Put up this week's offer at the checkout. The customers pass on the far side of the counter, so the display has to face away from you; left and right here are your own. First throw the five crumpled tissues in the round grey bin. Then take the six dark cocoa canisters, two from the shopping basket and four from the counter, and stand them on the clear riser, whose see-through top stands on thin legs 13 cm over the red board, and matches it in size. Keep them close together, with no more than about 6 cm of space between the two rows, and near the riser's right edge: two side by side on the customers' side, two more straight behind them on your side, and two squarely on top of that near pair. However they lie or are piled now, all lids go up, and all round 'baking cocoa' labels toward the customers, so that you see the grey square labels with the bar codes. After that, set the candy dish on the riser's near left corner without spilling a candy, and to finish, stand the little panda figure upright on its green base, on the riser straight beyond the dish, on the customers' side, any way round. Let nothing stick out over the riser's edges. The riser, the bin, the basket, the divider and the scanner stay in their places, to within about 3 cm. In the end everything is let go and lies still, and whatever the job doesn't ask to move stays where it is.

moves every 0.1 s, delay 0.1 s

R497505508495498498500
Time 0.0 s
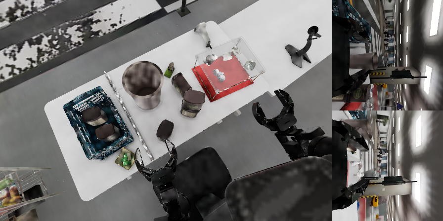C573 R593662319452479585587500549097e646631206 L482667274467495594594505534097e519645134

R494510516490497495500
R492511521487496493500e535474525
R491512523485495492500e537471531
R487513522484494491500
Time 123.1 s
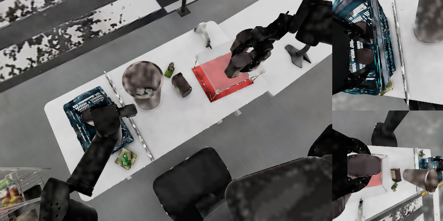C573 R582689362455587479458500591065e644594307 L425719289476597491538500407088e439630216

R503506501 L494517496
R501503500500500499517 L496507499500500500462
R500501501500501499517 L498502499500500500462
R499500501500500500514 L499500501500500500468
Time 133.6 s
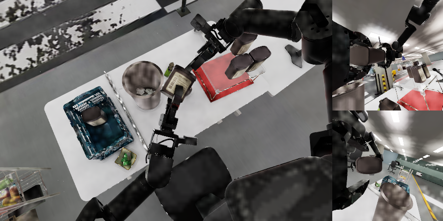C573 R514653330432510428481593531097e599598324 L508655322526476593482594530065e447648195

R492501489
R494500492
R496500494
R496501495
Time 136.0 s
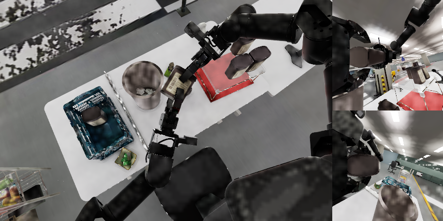C573 R508654323432510428482593531065e599598324 L509654322527475593483594531095e446647195

L498503500
L498503500
L498503500
L495505492
L493508484
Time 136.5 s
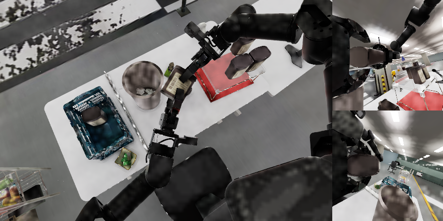C573 R508654323432510428482593531065e599598324 L509654321527475593483594531096e446647193

L490512475
L488514469498499500500
L487515469497499500500
R510500506504499500490 L481516477492496500500
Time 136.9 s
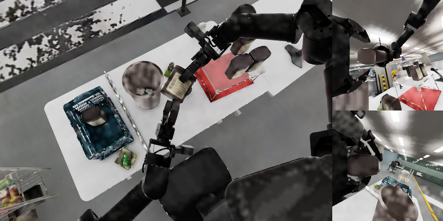C573 R508654323432510428482593531065e600598324 L504657310526476593482594529096e443644185

R520499511508497499490 L472518484487493499500
R517497511506498499490 L477513489490494499500
R519497512508498499490 L478511495489494499500
R528499515511496498490 L472514498486493499500
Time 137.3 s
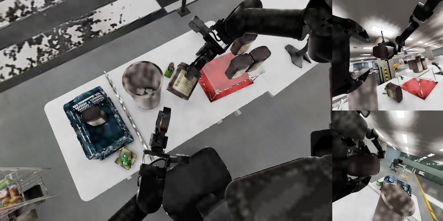C573 R516655327435520426482590540065e603595324 L495664305518492598482598512096e440639178

R522496513508498499490 L477508499490494500500
R520496512508498499490 L478508501490494500500
R528499514511496498490 L474512502487493499500
R523497514509497498490 L476508502490494499500e498494493
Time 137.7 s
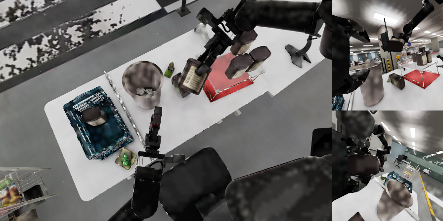C573 R527654333440532427482584552065e608591323 L485668305509509599482598492096e438636176

R522496513509497498490 L476507502490494499500e498495494
R528497515511496498490 L472513501487493499500
R523496513509498499490 L476508501490494500500
R522497512509497499490 L475508502490494500500
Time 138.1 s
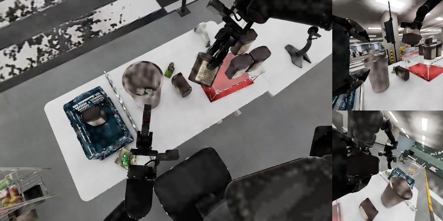C573 R537653339444543430482577562065e613586322 L476672306501524597485596477096e436633175

R528498514511495498490 L470512502487492499500
R523496513509497499490 L474507502491493500500
R522496512509498499490 L475507502491494500500
R528497514511496498490 L470514501486493499500
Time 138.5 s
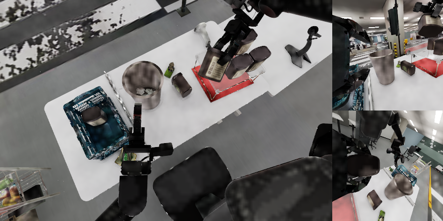C573 R547653344449555434480567571065e618583320 L467677306493540592489591460096e435631176

R523497513509497499490 L472508503490494500500
R522497512509497499490 L472508503491494500500
R528498514511497498490 L469514501487492499500
R523498513509498498490 L473508502490493500500
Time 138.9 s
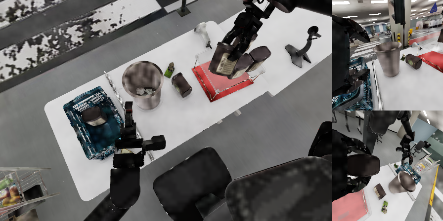C573 R558652350454566441478557580065e624581318 L456681307485555582494582444096e433629180

R522498512509497499490 L473508503490494500500
R527499514511496498490 L469514502487493499500
R524499513509498499490 L472508503490493500500
R523498513509498499490 L473508502490493500500
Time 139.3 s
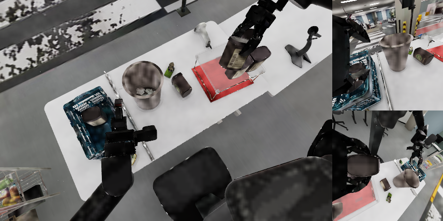C573 R567652355458574447477547585065e629580315 L447685308480566573499574433096e432628184

R529499515511497498490 L470513501487493499500
R524499513509498499490 L472509501490494500500e501502513
R523498512509497499490 L472508502490493500500e502502515
R528498514511496498490e515497490 L471514500487492498500
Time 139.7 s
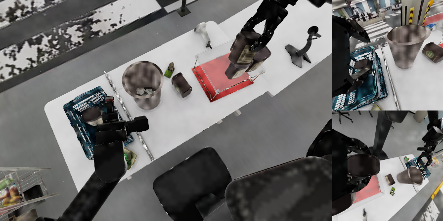C573 R578652361462582457474536590065e635580312 L437689308475576559506563422096e432628191

R522497511509497499490e512497491 L475508501490493499500
R523497512510497498490 L474508500489493500500
R528496514512495498490 L471512499486492499500
R520496511509497499490 L476508500490494500500
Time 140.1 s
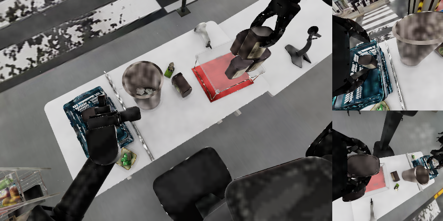C573 R591651367469590469469521593065e642581308 L426693309471587540517546413096e433627201

R520497510509496499490 L475509500489493500500
R528497512513494498490 L472515498485492499500
R519498508508497499490 L477509499491494499500
R512501506506497499490e508505493 L478511498492494500500
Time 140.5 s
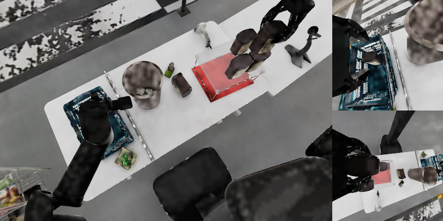C573 R600650371472594479464510593065e647584303 L417696310469592525524533409096e435626211

R515503508508495498490 L480516498491494499500
R516505507508496499490 L480515499491495499500
R508503504505498500490 L484510497494496500500
R502506502 L490510497497497500500
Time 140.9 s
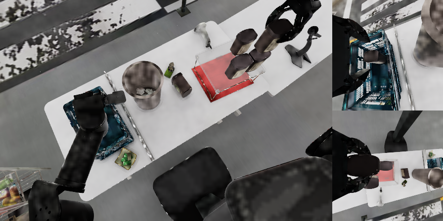C573 R606652373476596486460503591065e650587301 L411701310468594513530523407096e438625218

R501509502 L493512497
R502511501501500500490 L494512497
R502509501 L495511497498499500500
R501508501501499500490 L495510497
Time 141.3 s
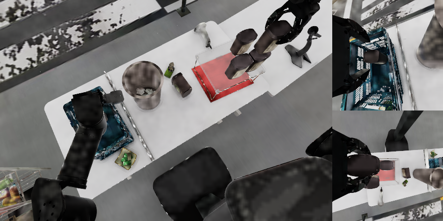C573 R607654374476596488459502591065e651588301 L409704310468594512531522408096e439626220

R501508501 L495509498
R502508501 L495509497498499500500
R502508501501500499490 L496510497
R501505501 L497507497
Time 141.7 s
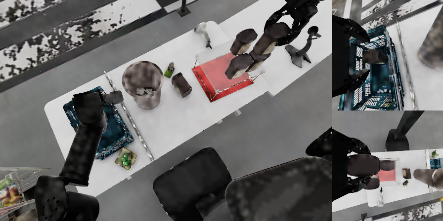C573 R607657374477597488458501591065e651589301 L408708311468594511531521407096e440626222

R500503500 L498504496
L499502497
L499502497
L499502497
L499502497
L499502497
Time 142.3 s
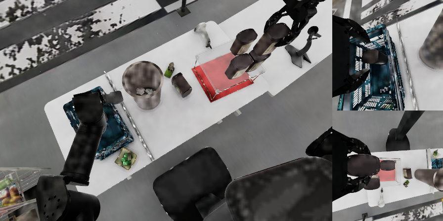C573 R607658374477597488458501591065e651589301 L407708310468594510531521407096e441627223

L499502497
L500501498
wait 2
R500505500 L495514500500499499500
R500511499 L491527500
R500513498 L489534499
R500512499 L488535501
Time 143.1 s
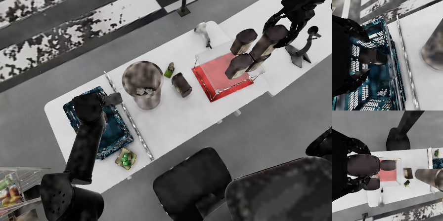C573 R607662374477597489458500591065e651590301 L405717311469594511532521407096e444629225

R499509499 L491527500
R500505500 L492518498
R500501500500500500517 L495508499499499500460
R500500501501500500517 L498503499499499500460
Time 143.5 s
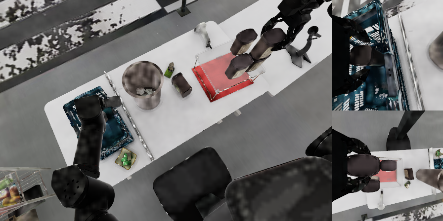C573 R607664373477597489458501591066e651590301 L402725311469595509532520407092e449631230

R500499501501500500514 L499500500500499500460
R500499500500500500506 L500500500500500500475
L500500500500500500477
L500500500500500500477
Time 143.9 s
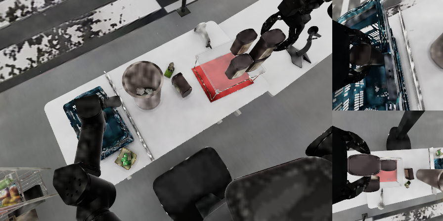C573 R607664374477597489458500591081e651590301 L402725311469595509533520408073e449631231

L500500500500500500477
hold
L500493500
L500487500
L499477502
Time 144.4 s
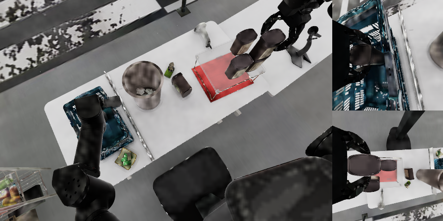C573 R607664374477597489458500591081e651590301 L402724310469595508533519407072e448630230

L499472504
L499473505
L499482504
L499485503
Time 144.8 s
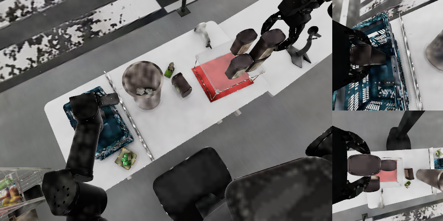C573 R607664374477597489458500591081e651590301 L402715310469595508533519407072e444628226

L498485502
L498485503
L498487503
L499489503
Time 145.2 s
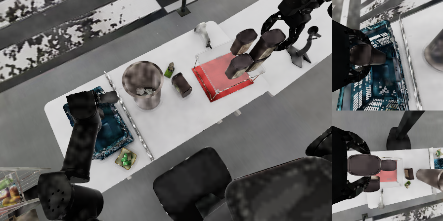C573 R607664374477597489458500591081e651590301 L403711310469595508533518407072e442626225

L498489503
L498489502
L498488502
L498491502
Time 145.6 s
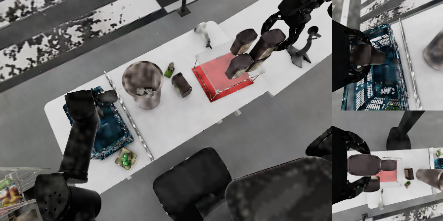C573 R607664374477597489458500591081e651590301 L403708310469595508533518407072e441625225

L498494503
L498496502
L498497502
L498497502
L498497502
L498497502
L498497502
L499497501
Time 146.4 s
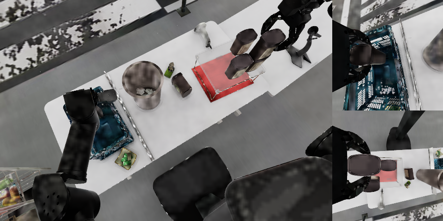C573 R607664374477597489458500591081e651590301 L402707311469595509533519407072e441625224

hold
hold
hold
hold
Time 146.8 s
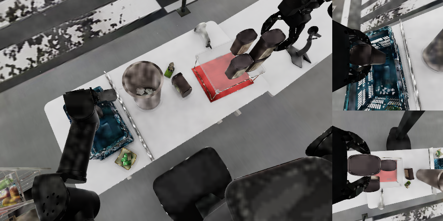C573 R607664374477597489458500591081e651590301 L402706311469595509533519407072e441624224

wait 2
L500485500
L501470500
L500474503
L506476500501504501490
L511472494499506501490
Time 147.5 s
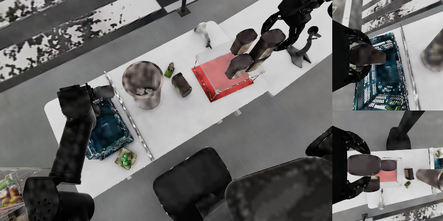C573 R607664374477597489458500591081e651590301 L403697310469595509532519407072e438621222

L512466495499507500490
L509479499500504500490
L513482497500505500490
L521479493499509500490
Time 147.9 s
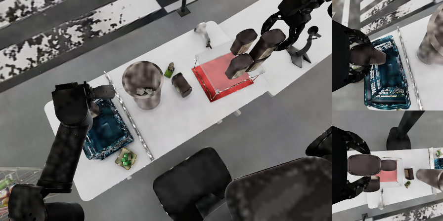C573 R607664374477597489458500591081e651590301 L407686308469595510525518405072e434617216

L523473493500511501490
L515483497500506500490
L519487498501506500490
L527486496501508500490
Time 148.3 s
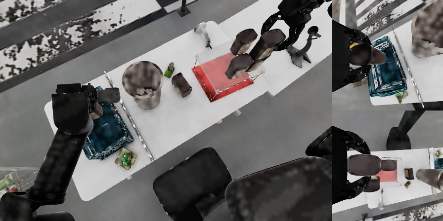C573 R607664374477597489458500591081e651590301 L414678305470594513514518403072e431614212

L533483496501510500490
L521489498500506500490
L522494499501505500490
L530495498501506500490
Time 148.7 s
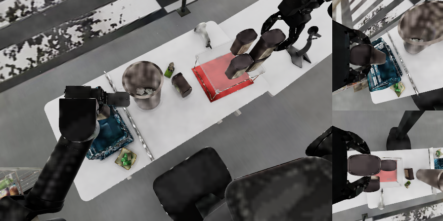C573 R607664374477597489458500591081e651590301 L424673304471594517506519402072e430613209

L538495497501509499490
L524498498501506499490
L524502498501504500490
L531504498501505500490e500498504
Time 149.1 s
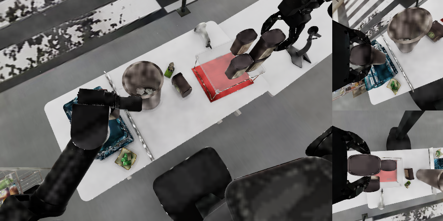C573 R607664374477597489458500591081e651590301 L435671304473594521497522402072e430614208

L540507498500508499490e501498506
L524504499500506500490
L524507499500505500490
L530510499500505500490
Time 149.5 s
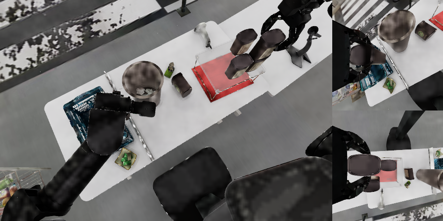C573 R607664374477597489458500591081e651590301 L447673303475594524490522403072e431614210

L539514498499507500490
L525510498499505500490
R501497500 L524512498498505500490
R501494501 L528516500498505501490e506501515
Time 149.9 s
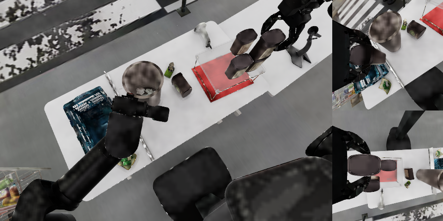C573 R607664373477597489458501591081e651590301 L458676303476594525483522404072e433616214

R502493502 L536520499498506500490e508502518
R501495501 L522512499499504500490
R502492502 L521513500499504500490
R503489502 L527517503499504501490
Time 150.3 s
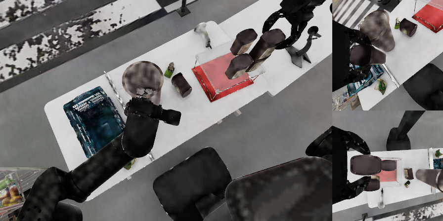C573 R608661374477597489458501591081e651590301 L468682303477594525477520405072e435617219

R503487503 L534522502498505500490
R502492502 L520515500499503500490
R503489502 L518516502499503500490e508501513
R504485502 L525520505499504500490e513503518
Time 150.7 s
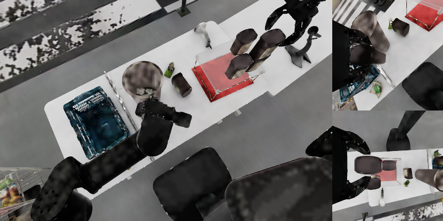C573 R609657374477597489458501591081e651589300 L478688304478594526472519406072e439621224

R504481504 L530523505498505501490
R503488503 L518516503
R500491506 L517517504499502500490
R498492507500500499500 L521521508499502499490
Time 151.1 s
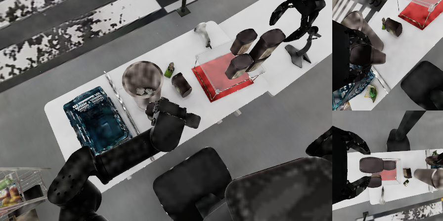C573 R610651376477597489458500591081e650587301 L488695307479594526467518407072e445623231

R497491508500500497500 L528526507498503499490
R499495505 L517518504
R500497502 L514520504
R501498500 L515525507499502500490
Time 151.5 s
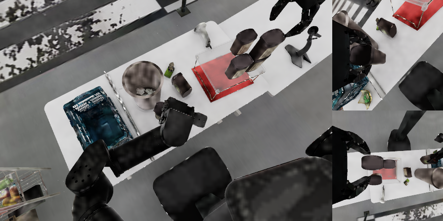C573 R609648378479597489458501591081e648584303 L496703310481595525465517408072e452628236

R500496500 L518527505
R500496501e498493500 L513522504
R500497501e498493500 L508513501
R503499498 L503512500
